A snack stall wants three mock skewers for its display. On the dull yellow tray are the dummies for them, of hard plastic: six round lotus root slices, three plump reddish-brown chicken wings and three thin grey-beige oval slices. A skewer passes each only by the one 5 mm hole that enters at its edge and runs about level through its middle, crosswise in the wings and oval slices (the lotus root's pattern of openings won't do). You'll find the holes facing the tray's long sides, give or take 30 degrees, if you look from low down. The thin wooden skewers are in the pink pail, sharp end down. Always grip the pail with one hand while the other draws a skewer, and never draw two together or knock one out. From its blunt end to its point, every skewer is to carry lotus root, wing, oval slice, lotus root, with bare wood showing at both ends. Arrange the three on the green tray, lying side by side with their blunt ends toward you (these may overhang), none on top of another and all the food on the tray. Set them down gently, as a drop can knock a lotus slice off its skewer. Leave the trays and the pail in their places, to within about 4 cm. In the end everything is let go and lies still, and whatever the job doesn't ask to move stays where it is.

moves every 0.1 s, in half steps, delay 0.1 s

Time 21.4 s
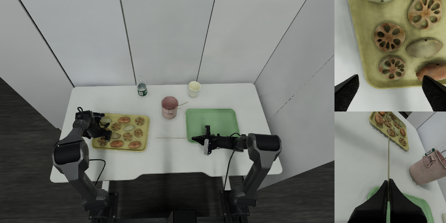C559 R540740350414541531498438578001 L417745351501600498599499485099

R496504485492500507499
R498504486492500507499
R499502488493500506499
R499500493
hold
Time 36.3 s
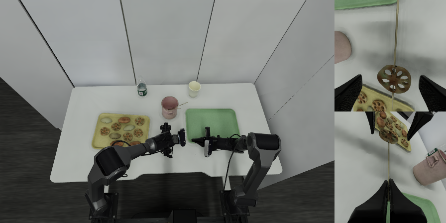C559 R540741347413540529499441581001 L505739349500592539500539408088

L421464486469496501500
L424472487461492500500
L437494489467480496500
L452506494477468492500
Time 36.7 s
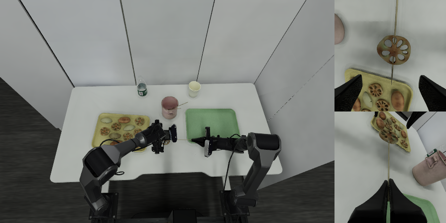C559 R540740347413540529500441581001 L491735347497598521506521402088

L461510498486458492500
L462516496490454493500
L463516494490450493500
L463514494492450494500
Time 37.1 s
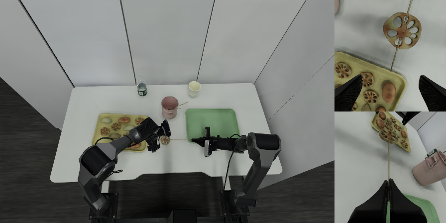C559 R540740347413540529500441581001 L485736347496599516529516406088

L466512493493450492500
L467510496493450492500
L469510495493448492500
L471508496493448492500
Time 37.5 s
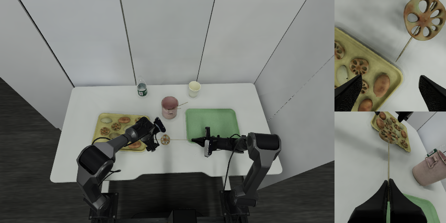C559 R540740347413540529500441581001 L479738346495599512553512416088

L473508496494448493500
L474508495494450493500
L476508495494450493500
L476506495495450491500
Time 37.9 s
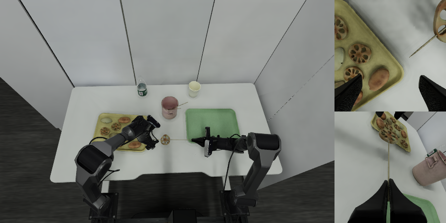C559 R540740347413540529500441581001 L475739346495600508574509434088

L477506496495448491500
L479506497495448491500
L478506499494448493500
L480506500494450493500
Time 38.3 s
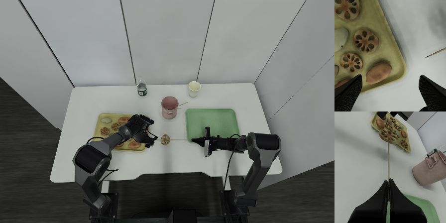C559 R540740347413540529500441581001 L471740346496600505590506456088

L480508500494450493500
L481510498494450493500
L479510497494448495500
L480512500494448495500
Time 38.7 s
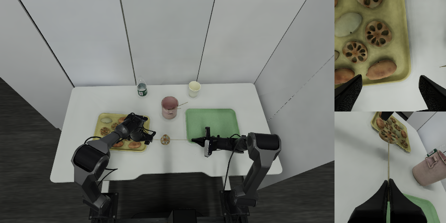C559 R540740347413540529500441581001 L468741346498600503598503482088

L482514501494452495500
L483516499494456495500
L486516496495464498500
L488518497495466498500
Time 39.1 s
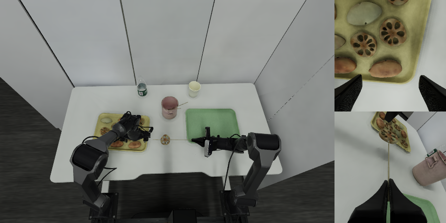C559 R540740347413540529500441581001 L465742346499600501600501506088

L487518499495468498500
L485520500493466497500
L489516499495476498500
L496512500496486498500
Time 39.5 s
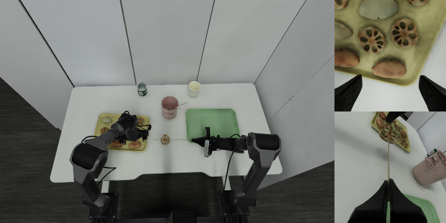C559 R540740347413540529500441581001 L462743346499600499598501522088

L501510498498494499500
L501510498
L501510498
L503510499
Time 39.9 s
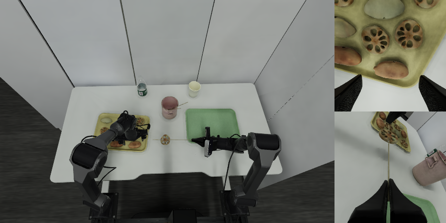C559 R540740347413540529500441581001 L462744346499600499597502524088

L502508501
L502504501
hold
hold
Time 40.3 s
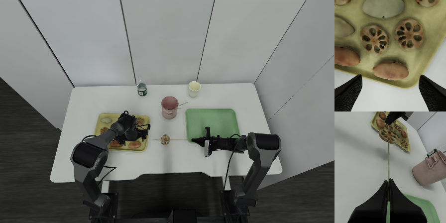C559 R540740347413540529500441581001 L463744346499600498597501524088

hold
L501516498500504500500
L501530494500508500500
L502536492500510500500
L502532495500508500500
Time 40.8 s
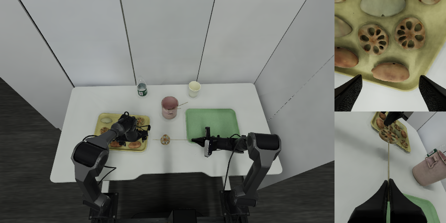C559 R540740347413540529500441581001 L462748345499600498597501523088

L503526499500508500500
L503520499
L503518499
L503518499
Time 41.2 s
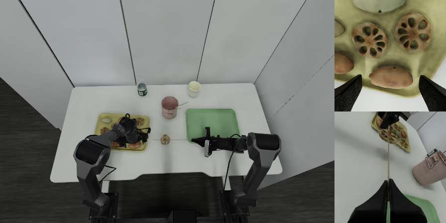C559 R540740347413540529500441581001 L462752345499600498598501521088

L503518499
L503516499
L501510498
L503504499
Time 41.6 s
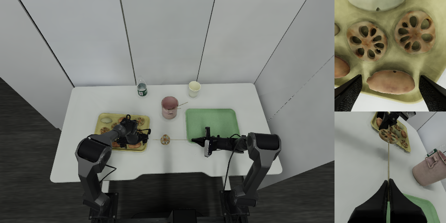C559 R540740347413540529500441581001 L463755345499600498598501521088

hold
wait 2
L503500499500504500495
L503500499500502500495
L501500498500502500495
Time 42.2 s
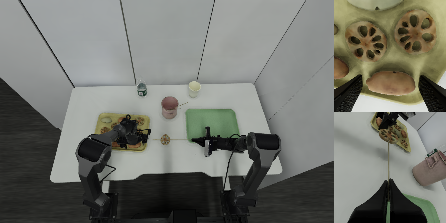C559 R540740347413540529500441581001 L463755345499600498598501521085

L501500498500502500495
L500500500500500500495
L500500500500500500495
L500500500500500500495
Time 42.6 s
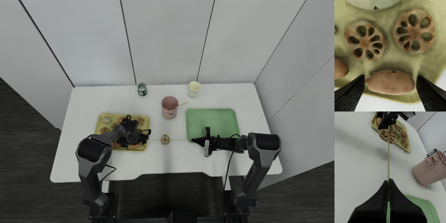C559 R540740347413540529500441581001 L463755345499600498598501520078

L500500500500500500495
L500500500500500500495
L500500500500500500495
L500500500500500500495
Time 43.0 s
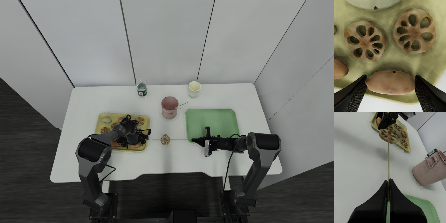C559 R540740347413540529500441581001 L463755345499600498598501520072

L500500500500500500495
L500500500500500500495
L500500500500500500495
L500464500500502500508
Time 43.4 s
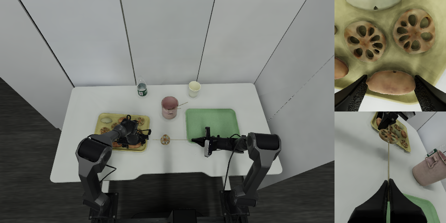C559 R540740347413540529500441581001 L463755345499600498598501520071

L500428500
L505422502503518499500
L510432507505532498500
L515454507507544499500
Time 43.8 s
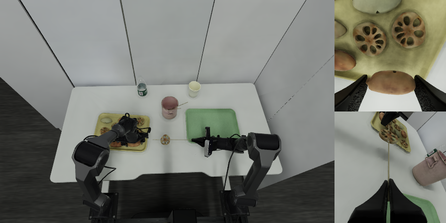C559 R540740347413540529500441581001 L463746345499600499599501512071

L515466507507548499500
L514470508509548500500
L510470511510548498500
L509470513510548498500
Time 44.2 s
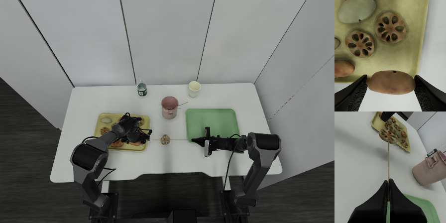C559 R540740347413540529500441581001 L465744345500600501599500486071

L509472513510550498500
L509474513509550500500
L509474513509550500500
L509476513509548500500
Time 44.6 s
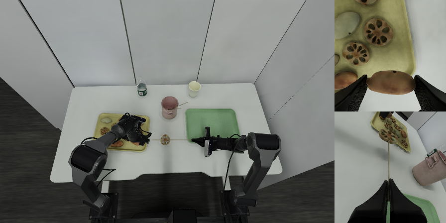C559 R540740347413540529500441581001 L466742346501600503591500460071

L509478513509548500500
L509482513509548500500
L509482515509550500500
L510486516510550498500
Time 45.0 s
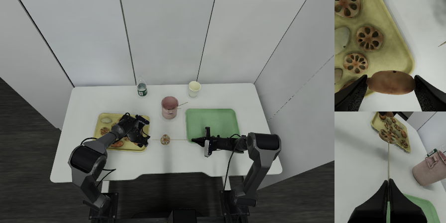C559 R540740347413540529500441581001 L467741346502600503577501437071

L512488517508548497500
L512490517507548499500
L510494516507548499500
L510498516506548501500
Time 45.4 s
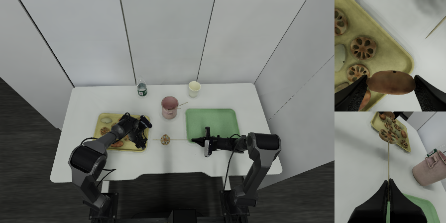C559 R540740347413540529500441581001 L468741347503600505557502418071

L513504515504548500500
L514506513504548502500
L516508514504548502500
L521504512502536501500
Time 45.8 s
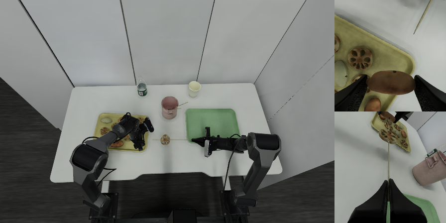C559 R540740347413540529500441581001 L469743347503600504532502405071

L523498513502524501500
L524494511500516500500
L523494506498512499500
L520496505496512498500
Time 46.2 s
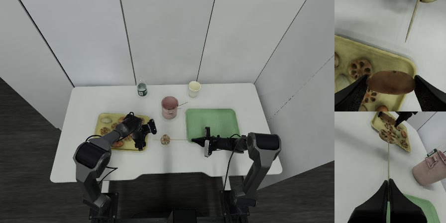C559 R540740347413540529500441581001 L472744349504600504521503402071

L519496502496510500500
L514496502497506501500
L510494502
L505492502
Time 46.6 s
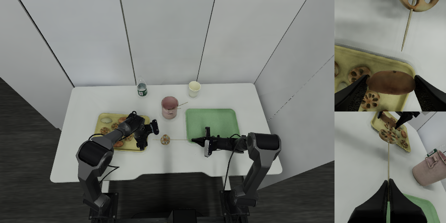C559 R540740347413540529500441581001 L475744349504600502516501401071

L501492503
L501494503
L501494503
L501494503
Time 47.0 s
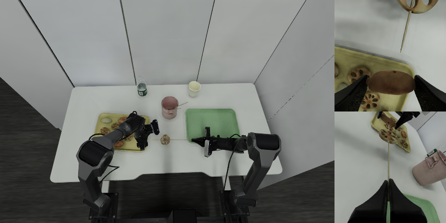C559 R540740347413540529500441581001 L475744349504600502516501401071

L501496503
hold
hold
hold
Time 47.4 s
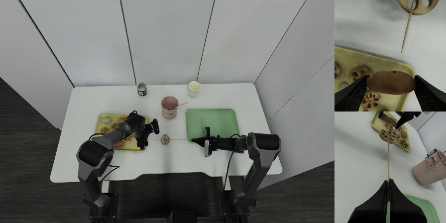C559 R540740347413540529500441581001 L475744349504600502516501401071

hold
L495500498503492499500
L491500496506484501500
L495500496506484501500
L501498498504490500500
L509496500
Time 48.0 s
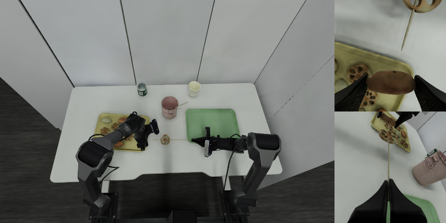C559 R540740347413540529500441581001 L474744348502600503522502403072

L513496500499498497500
L513496501
L514496504
L515498500496498498500
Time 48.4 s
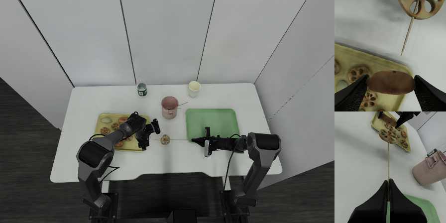C559 R540740347413540529500441581001 L476743349503600504522503403072

L512500499
L506500496
L503502497
hold
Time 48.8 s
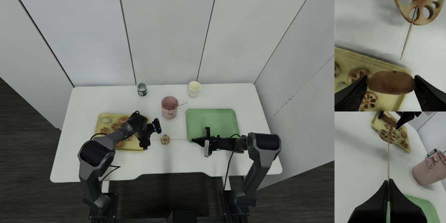C559 R540740347413540529500441581001 L477743349503600502522502402072

hold
hold
hold
hold
hold
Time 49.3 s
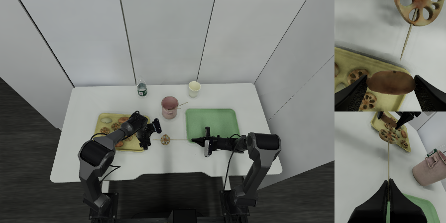C559 R540740347413540529500441581001 L478743349504600502523501403072

hold
L504498500
L508498497497500501500
L512498497
L512498497
L510498498496500500500
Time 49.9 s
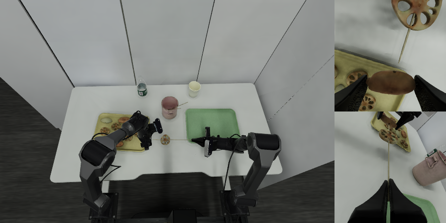C559 R540740347413540529500441581001 L479743348503600501523500403072

L509498500
L507498499
L507498499
L509500500497502501500
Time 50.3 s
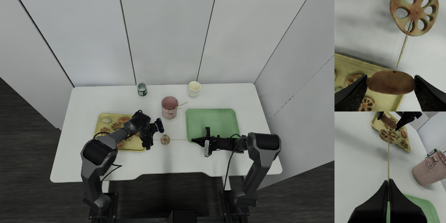C559 R540740347413540529500441581001 L481743348503600499523499403072

L509500500
L510500498
L510498498496500498500
L512498499
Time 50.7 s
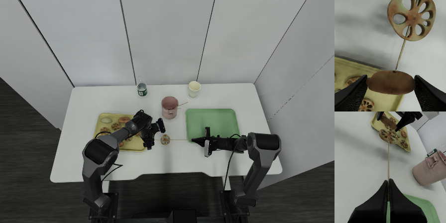C559 R540740347413540529500441581001 L482743348503600498523497403072

L513498500496500500500
L516498499498500499500
L520498500502500496500
L529498500513500495500
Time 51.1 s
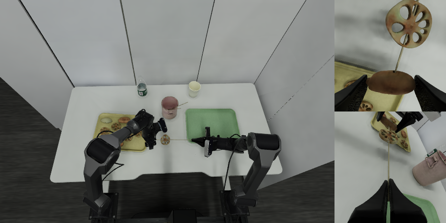C559 R540740347413540529500441581001 L485743348504600497523496403072

L536498503525498494500
L543496502535498496500
L543490502539498500500
L543488502539498502500
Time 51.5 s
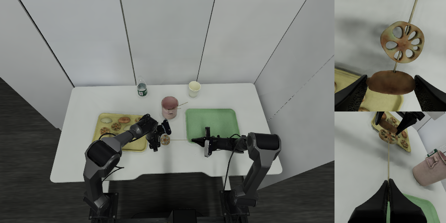C559 R540741347413540528499440580001 L491743348505599511524509403072

L541486501536496503500
L537486501530498501500
L530488501526498501500
L525490503522498499500
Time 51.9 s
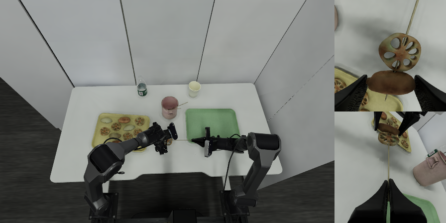C559 R540741347413540528499440580001 L497742348501596527525526407072

L523490502521500498500
L523490502518500499500
L523492502518502499500
L523492502518502499500
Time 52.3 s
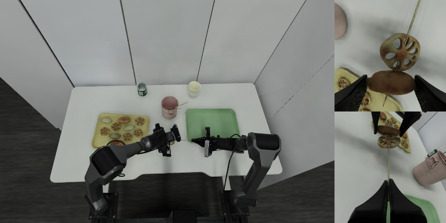C559 R540740347413539528500441581001 L500741348499593536527535410072

L522494501513502500500
L514496502510502498500
L511498501505502498500
L508498502
